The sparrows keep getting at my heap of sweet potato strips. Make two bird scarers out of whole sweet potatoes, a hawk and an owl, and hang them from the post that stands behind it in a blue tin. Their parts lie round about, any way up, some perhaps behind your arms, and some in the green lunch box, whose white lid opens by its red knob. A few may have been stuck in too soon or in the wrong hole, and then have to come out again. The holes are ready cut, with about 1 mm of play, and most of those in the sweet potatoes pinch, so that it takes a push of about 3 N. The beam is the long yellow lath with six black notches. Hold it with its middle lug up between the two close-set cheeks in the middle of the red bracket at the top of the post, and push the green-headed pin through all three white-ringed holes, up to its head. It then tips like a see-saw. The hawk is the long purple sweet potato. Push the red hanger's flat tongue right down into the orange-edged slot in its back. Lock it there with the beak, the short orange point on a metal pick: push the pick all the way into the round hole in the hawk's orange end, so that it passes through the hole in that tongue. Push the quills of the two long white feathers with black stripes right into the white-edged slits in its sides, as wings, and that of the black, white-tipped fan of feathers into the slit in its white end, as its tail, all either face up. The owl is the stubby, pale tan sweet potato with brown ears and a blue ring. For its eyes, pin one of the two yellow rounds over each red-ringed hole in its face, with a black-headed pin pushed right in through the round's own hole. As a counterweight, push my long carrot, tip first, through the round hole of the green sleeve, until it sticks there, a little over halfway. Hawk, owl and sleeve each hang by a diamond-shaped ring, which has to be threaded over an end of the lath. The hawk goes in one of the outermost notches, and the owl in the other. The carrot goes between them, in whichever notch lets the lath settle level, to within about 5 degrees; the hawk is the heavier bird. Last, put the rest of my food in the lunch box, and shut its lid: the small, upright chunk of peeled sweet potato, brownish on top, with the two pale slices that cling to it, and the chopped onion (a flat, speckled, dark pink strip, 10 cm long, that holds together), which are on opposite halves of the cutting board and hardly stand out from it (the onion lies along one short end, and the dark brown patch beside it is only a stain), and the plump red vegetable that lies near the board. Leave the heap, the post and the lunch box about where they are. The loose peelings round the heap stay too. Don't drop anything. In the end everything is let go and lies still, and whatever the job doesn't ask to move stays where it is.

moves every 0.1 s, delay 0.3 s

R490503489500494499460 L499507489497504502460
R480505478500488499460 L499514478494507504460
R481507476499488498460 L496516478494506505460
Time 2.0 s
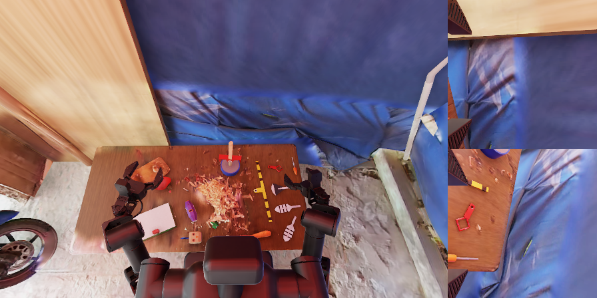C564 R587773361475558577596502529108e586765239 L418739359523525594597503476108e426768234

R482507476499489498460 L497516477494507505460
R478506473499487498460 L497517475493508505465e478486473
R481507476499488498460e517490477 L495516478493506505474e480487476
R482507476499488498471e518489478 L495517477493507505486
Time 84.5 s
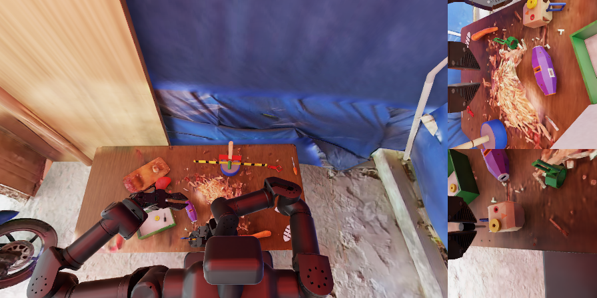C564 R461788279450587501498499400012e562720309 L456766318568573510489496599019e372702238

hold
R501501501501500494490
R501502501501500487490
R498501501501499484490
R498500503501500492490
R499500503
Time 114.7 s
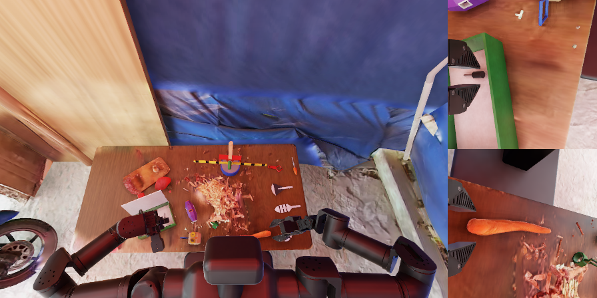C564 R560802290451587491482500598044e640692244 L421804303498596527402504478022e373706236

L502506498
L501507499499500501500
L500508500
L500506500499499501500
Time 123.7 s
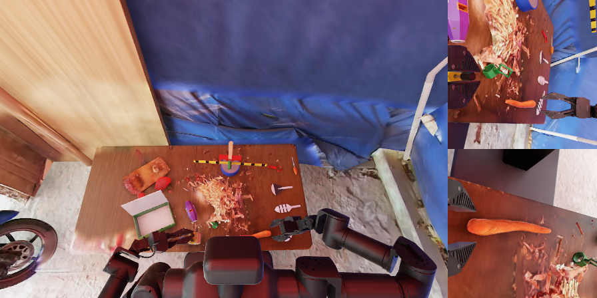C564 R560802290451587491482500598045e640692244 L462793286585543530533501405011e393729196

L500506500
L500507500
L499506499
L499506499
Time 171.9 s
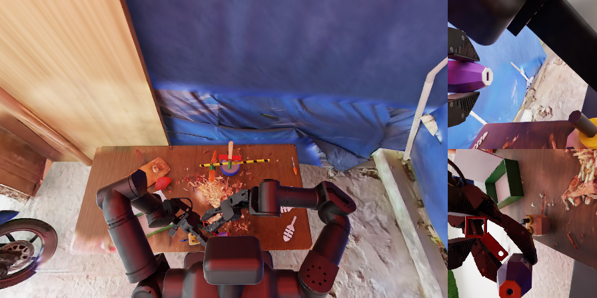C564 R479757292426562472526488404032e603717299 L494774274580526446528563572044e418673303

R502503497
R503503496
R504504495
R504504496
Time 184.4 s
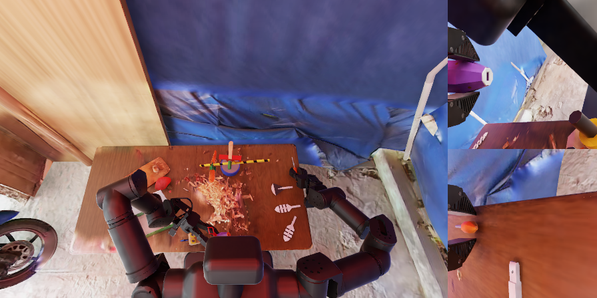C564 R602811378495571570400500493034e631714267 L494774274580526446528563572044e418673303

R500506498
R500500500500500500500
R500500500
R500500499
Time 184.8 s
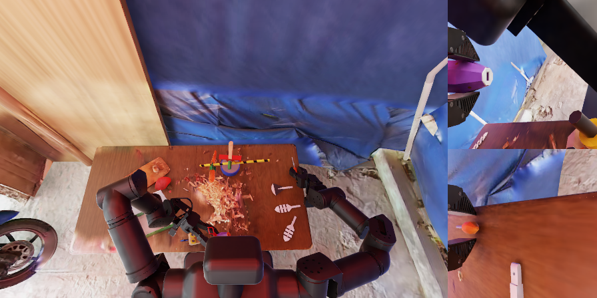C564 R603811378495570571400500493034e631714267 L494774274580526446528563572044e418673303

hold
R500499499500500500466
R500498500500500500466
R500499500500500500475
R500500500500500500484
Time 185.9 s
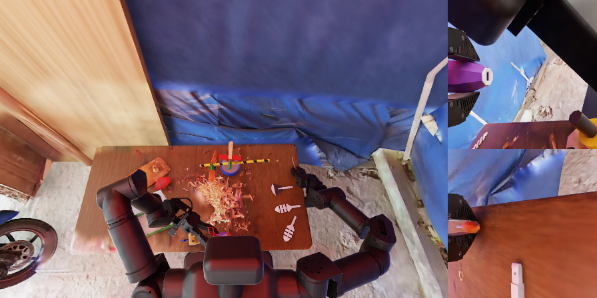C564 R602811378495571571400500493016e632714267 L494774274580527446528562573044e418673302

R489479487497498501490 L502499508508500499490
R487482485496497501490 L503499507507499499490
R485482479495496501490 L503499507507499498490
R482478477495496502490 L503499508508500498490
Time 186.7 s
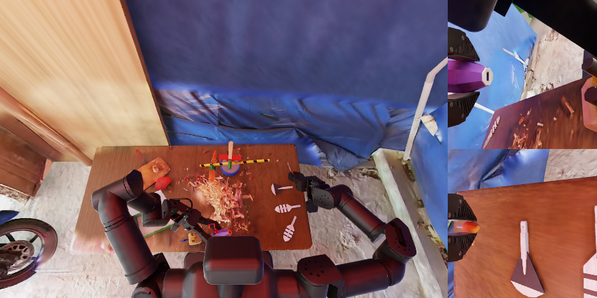C564 R592795364488578561401495486016e636703260 L496775280582535455529541586044e416672301

R488485486497498501490 L502498506505500499490
R489485486497498501490 L502499506505500499490
R485483478495496501490 L503500508508500499490e494500497
R482479476495495501490 L503499509509499498490
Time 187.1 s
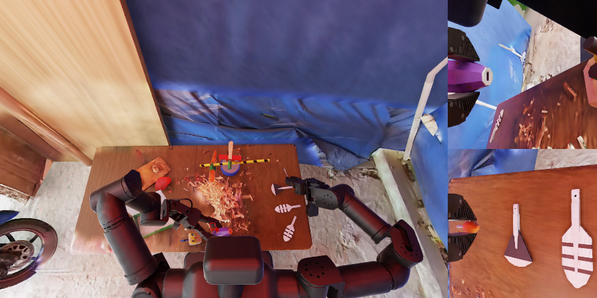C564 R586790355483582554402491482016e637700258 L497775283583538459529532590044e415671300

R489485486497497501490 L503498506505500499490
R488486486497498501490 L503499506505500499490
R485484479495497501490 L503500508508500499490
R481480475495496502490 L502500509509499498490
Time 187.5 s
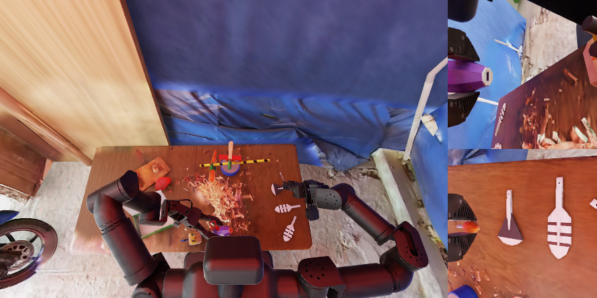C564 R580785347479586547403488478016e638698256 L498776285584540463529524593044e413671299

R489486486497497501490 L502499506505500499490
R489487485497497501490 L502499506505500499490
R485484479495497502490 L503499507507500499490
R481481475494496502490 L503499509509499499490
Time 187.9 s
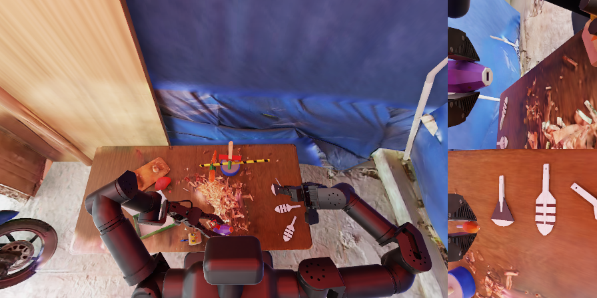C564 R573780338475588540404484476016e638696256 L499776287585542467529514595044e412671298

R489487486497497501490 L502499506506500499490
R488487485497497501490 L503499505505500499490
R484484478495496501490 L503499507507500498490
R480481475495495502490 L503500508508500498490
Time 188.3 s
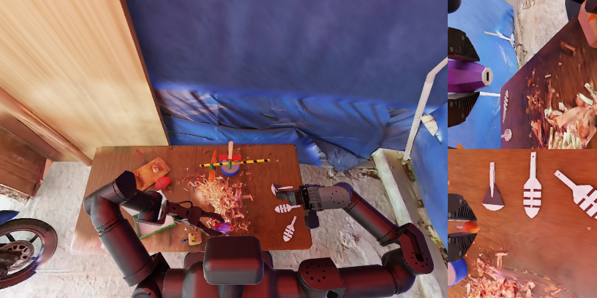C564 R567774330471590532406480473017e638695256 L499776290585544472529505596044e411671298

R487487485497497501490 L502500506505500499490
R488488485497497501490 L503500506505499499490
R483485478495496502490 L503500507508499499490
R480482474494496502490 L503500507508500499490
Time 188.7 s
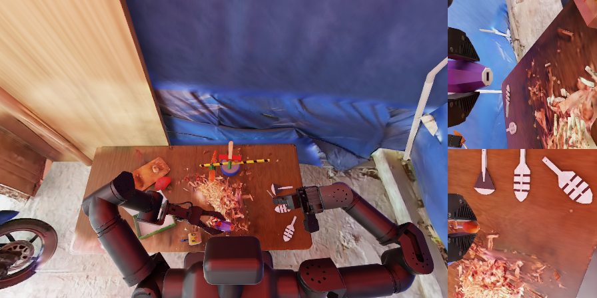C564 R561769321468592524408476470017e638695257 L500776292586544476529496596044e409672297

R487488484497497501490 L503499504505500499490
R487488485497497501490 L503499505505500499490
R484484478495496501490 L503500506507500498490
R480482474495495502490 L503499507508500498490
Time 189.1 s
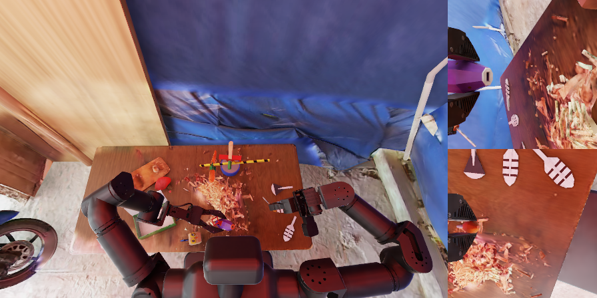C564 R555764313465592515410471468017e638695258 L501777295587545480528487595044e408672297

R487488484497497502490 L502500505505499499490
R488488484497497501490 L503499506505499499490
R485485479495497501490 L503499506507500499490
R480483473494496502490e496509509 L503500507508500499490
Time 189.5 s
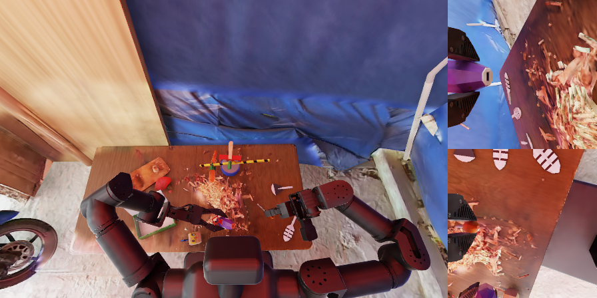C564 R548758304463592507412467466017e637696260 L502777297588545485527478594044e407673296

R487489483496497501490e497508506 L503499504505500499490
R486490482496496502490 L503499504505500498490
R484486477495496502490 L504500506507500498490e494506497
R481484474494496502490 L503501507508499499490
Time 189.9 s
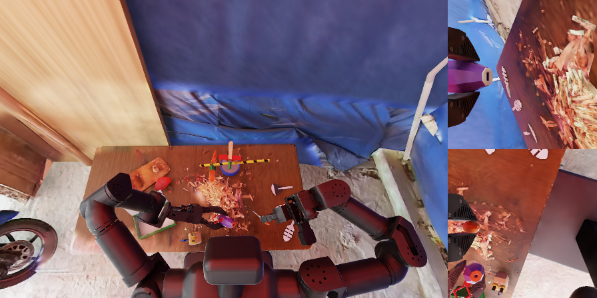C564 R542753296461592499414463465017e636697263 L503777300589545490527469591044e406674296

R487490483496497501490 L503499505505499499490
R489492486497497501490 L502498500
R488492485497498501490
R488492486497498501490
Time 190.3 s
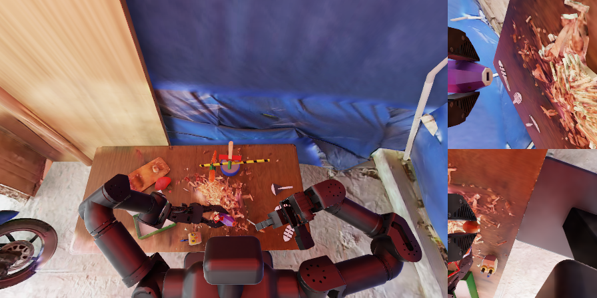C564 R536747288459590490417458464017e635699266 L503777302589544494525460588044e405676295

R491494489498498501490
R494497493
R495499495499498500490e496507506
R493499496e495508508
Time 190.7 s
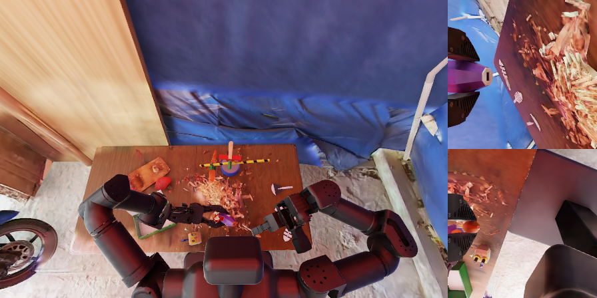C564 R531744282457589485418455464017e633701269 L504777302590544495525459588044e404676295

R492500499
R495503502
R496504503499500500490
R495505503
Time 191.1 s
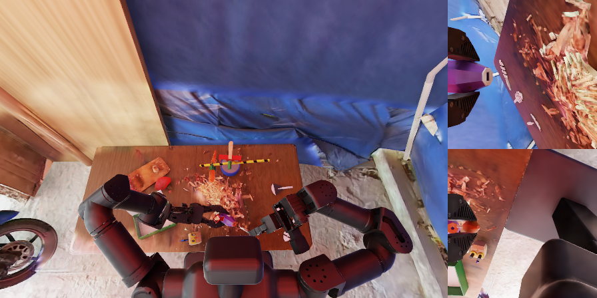C564 R529744281458589483419454463017e632703272 L504777302590544495525459588044e404676295

R495504503
R497503502
hold
hold
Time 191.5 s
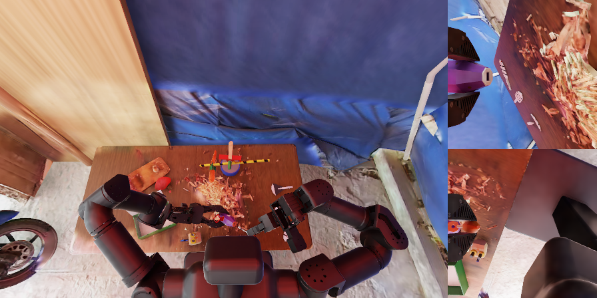C564 R527745281457589482419454463017e631704274 L504777302590544495525459588044e404676295

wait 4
R499502502501500501490
R497503503
R497503503
R496504504501501501490
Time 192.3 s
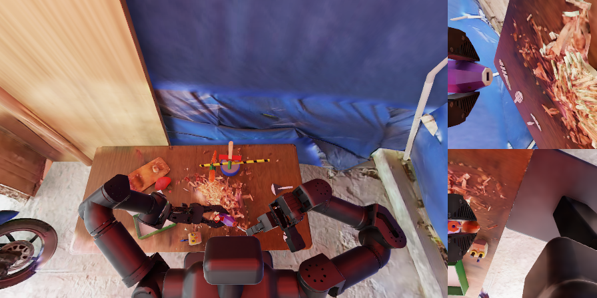C564 R526746282457589482419454463017e630705274 L504777302590544495525459588044e404676295

R496504503
R497503502
R497502501
R498502501
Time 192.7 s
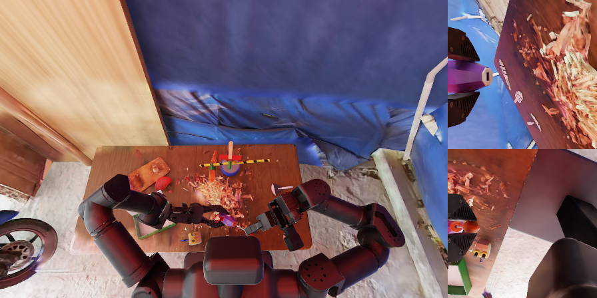C564 R525748284456588484419453463017e630706275 L504777302590544495525459588044e404676295

R498502501
R498502502
R497503502
R497504502
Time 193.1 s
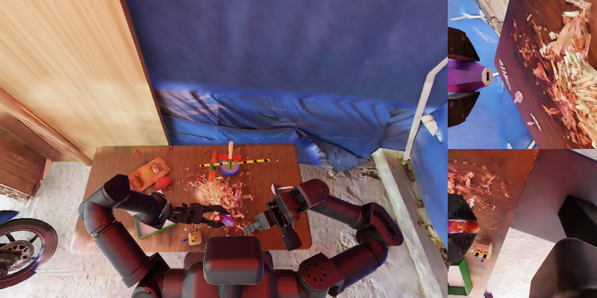C564 R524749284456588484419453463017e629707276 L504777302590544495525459588044e404676295

R496504502
R496504503
R496504503
R496504503
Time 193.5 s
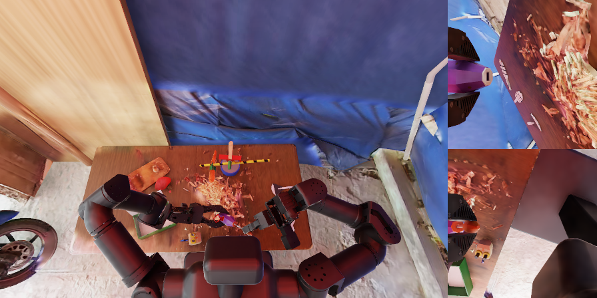C564 R523750285456588484419453463017e628708277 L504777302590544495525459588044e404676295

R497504503
R497504503
R496504503
R496504503
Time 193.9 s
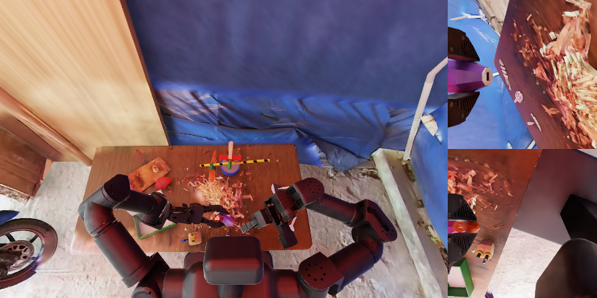C564 R521751286456588484419453463017e627709278 L504777302590544495525459588044e404676295

R496504503
R496504503
R497504502
R497504503
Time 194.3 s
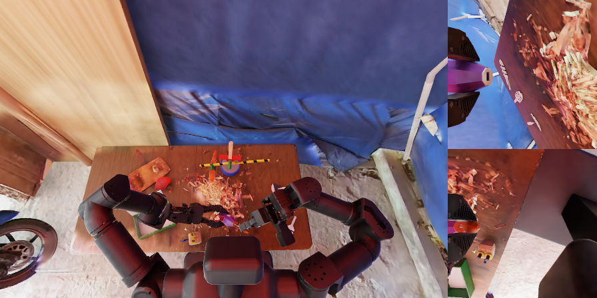C564 R520753288456588484420453463017e625711280 L504777302590544495525459588044e404676295

R496504503
R496504503
R496504503
R495504503
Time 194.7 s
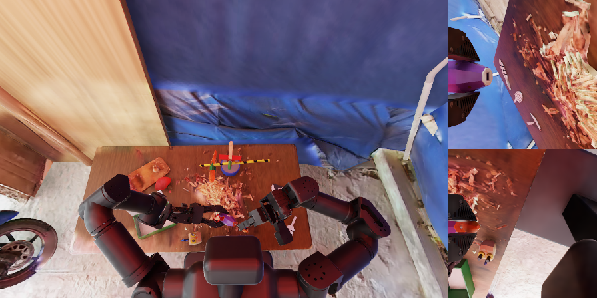C564 R519755289456588484419453463017e624712281 L504777302590544495525459588044e404676295

R496504503
R496504503
R496504503
R496504503
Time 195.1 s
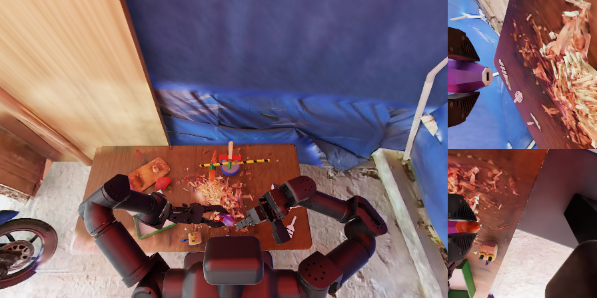C564 R517756290456588484419453463017e623713282 L504777302590544495525459588044e404676295

R496504503
R496504503
R496504503
R496504503
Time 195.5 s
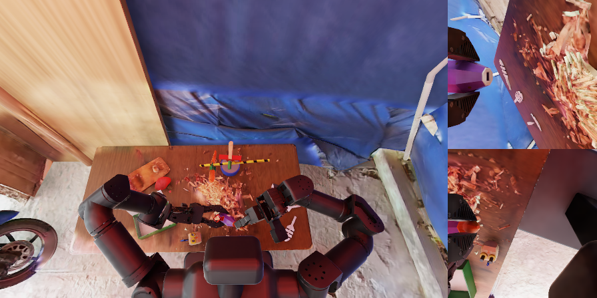C564 R516758291456588484419453464017e621715283 L504777302590544495525459588044e404676295

R496504503
R496504503
R497503503
R497503502
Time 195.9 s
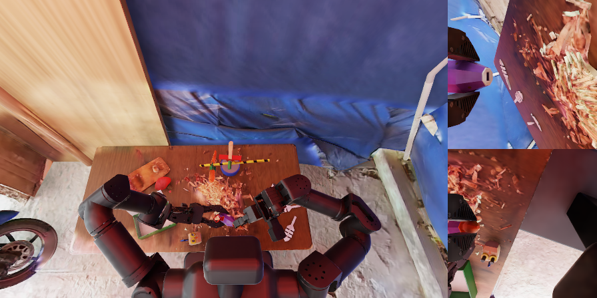C564 R514760292456588484419453464017e620716285 L504777302590544495525459588044e404676295

R497503502
R497502502
R497502502 L502499500
R497502503 L502498500
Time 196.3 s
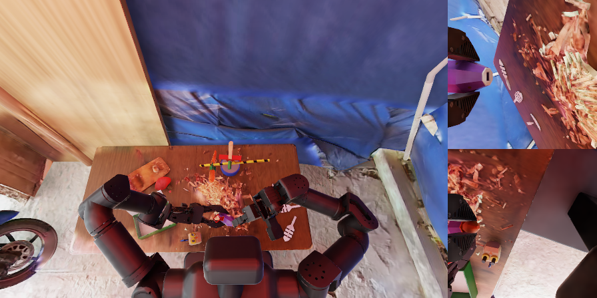C564 R513761293456588484419453463017e619717285 L504777302590544495525459588044e404676295

R500500500 L503497499
R500500500 L503497498
L503496498
L503497499
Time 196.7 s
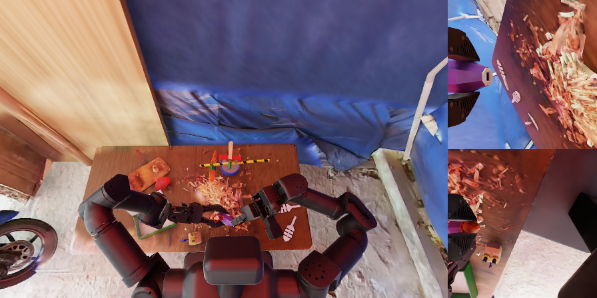C564 R513762294456588484419454463017e618718286 L503778303589545495525459588044e404676295

L503497499
R500500501500500500514 L503497499
R500500501500500500512 L503496499
R500500501500500500510 L503496499
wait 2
L499501501
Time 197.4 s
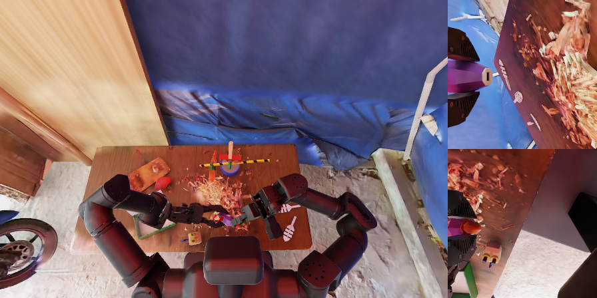C564 R513762294456588484419453464025e618717286 L504777302590544494525459588044e404676295

hold
R508488502500501499500
R516476504500502499500 L499501501
R526476506501507497530 L499502501
R532482506501511494530 L499502501
R525488503501508495523
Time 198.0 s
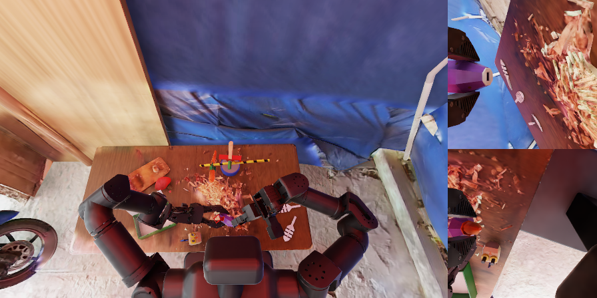C564 R515759293457589483419454464027e620716285 L504776302590544494525459588044e404676295

R526492502501509495509
R532494501500512494500
R525496501500509495500
R525502501500509495500
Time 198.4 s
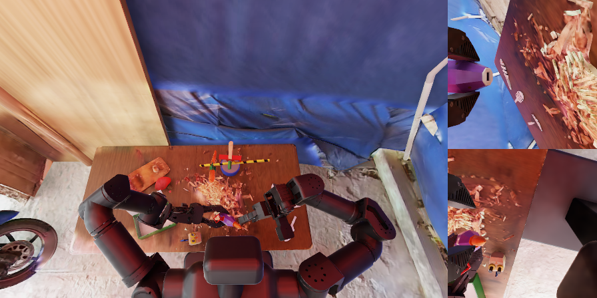C564 R525753295461591488412459474055e627708278 L504777302590544495525459588044e404676295

R530506501500512494500
R525505501500510495500
R524509500500509495500
R528515500500511494500
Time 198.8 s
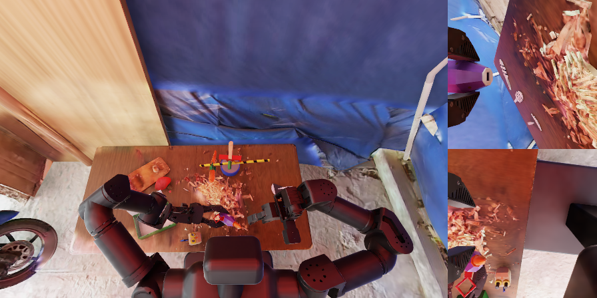C564 R536753295467594492407466488056e633702269 L504777302590544495525459588044e404676295

R530516499499511494500
R529518498499510494500
R529521499499511494500
R530523498499511494500
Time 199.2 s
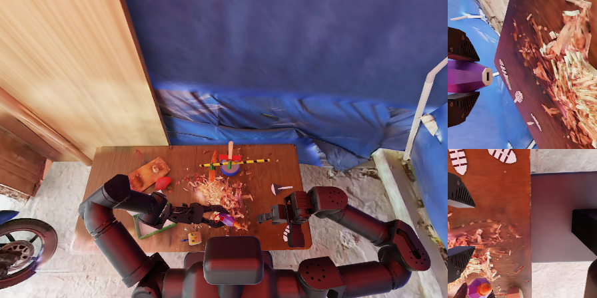C564 R547757295473596497404473501056e638696258 L504777302590544495525459588044e404676295

R529524498499511494500
R528526498499510494500
R527526497498510495500
R525528497498509495500
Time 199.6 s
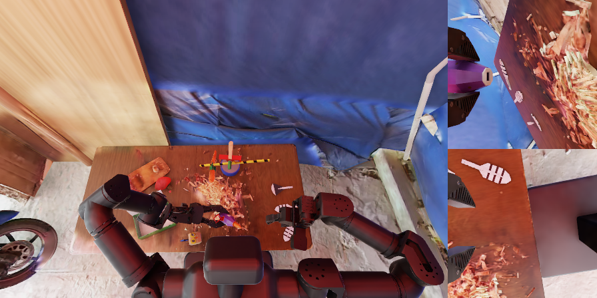C564 R558765295481598500403481516056e640690248 L504777302590544495525459588044e404676295

R524530498499509495500
R522530497499509496500
R522531497498509496500
R522532497498508496500
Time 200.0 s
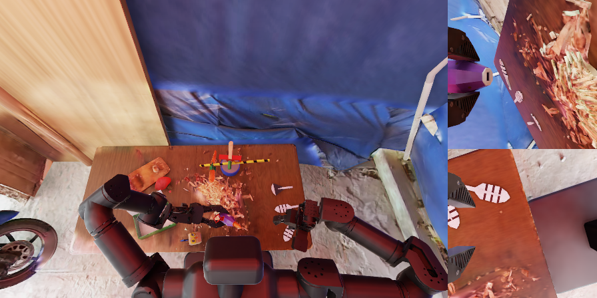C564 R568776295488599501405489529056e640687243 L504777302590544495525459588044e404676295

R519530497499507496500
R512520497499504497500
R508516497499503498500
R509516500500504498500e500499505
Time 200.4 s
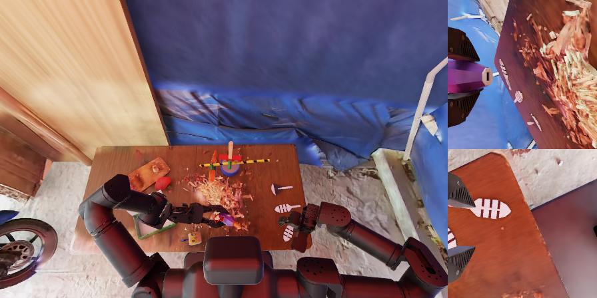C564 R577788294494600501408494540056e640687242 L504777302590544495525459588044e404676295

R509516498499504499500e500499504
R508513498499503499500
R506510500
R504508499500502499500
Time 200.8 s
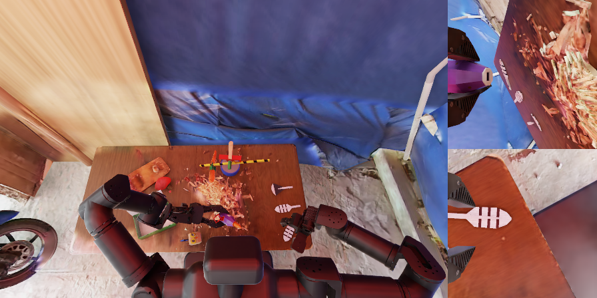C564 R581795294497600501411497545056e640688243 L504777302590544495525459588044e404676295

R504507500
R503506499499501499500
R503506499499502499500
R503506500
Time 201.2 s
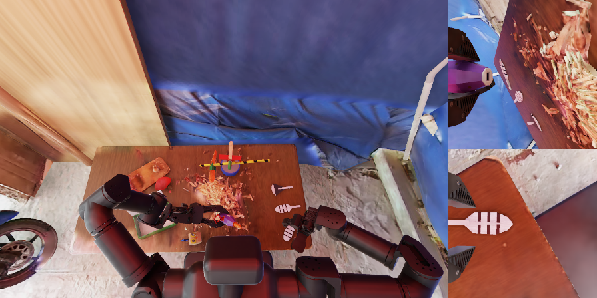C564 R584799294499600501412499547056e640689244 L504777302590544495525459588044e404676295

R502505499
R501502499
hold
hold
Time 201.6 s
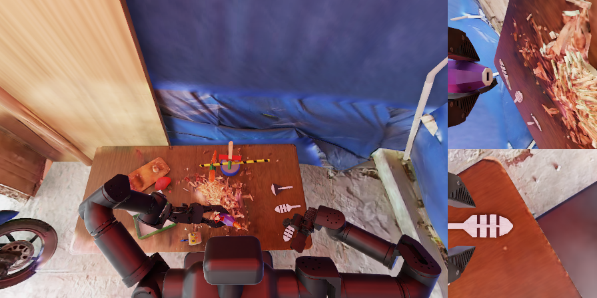C564 R585801294500600500413500549056e640689244 L504777302590544495525459588044e404676295

hold
R499502499
R499505498
R498506498
R498506497
R498506498
R499505497
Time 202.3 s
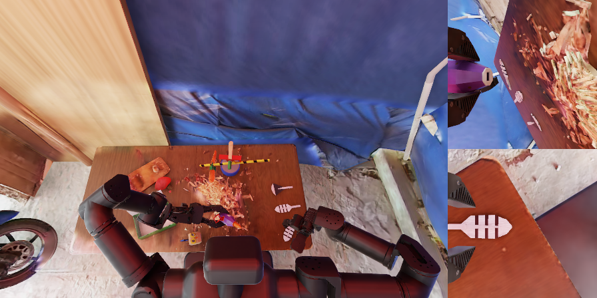C564 R585803293500600500413500549056e640690245 L504777302590544495525459588044e404676295

R498506498
R499507498
R498506498
R499505498
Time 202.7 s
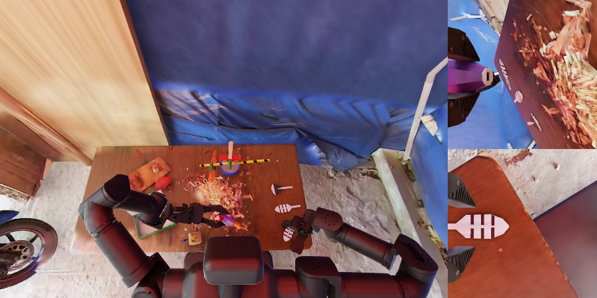C564 R584805292500600500413500549056e640691245 L504777302590544495525459588044e404676295

R499506498
R499506498
R499506499
R499507499
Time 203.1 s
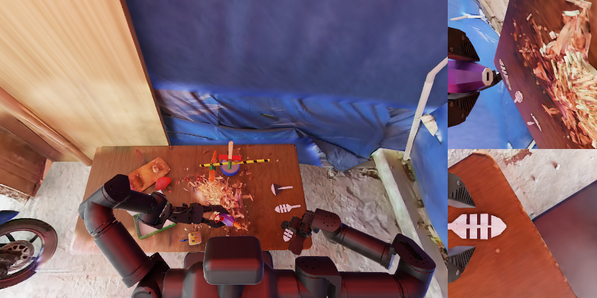C564 R584807292500600500413500549056e640692246 L504777302590544495525459588044e404676295

R500506499
R500506499
R500507500
R499506500
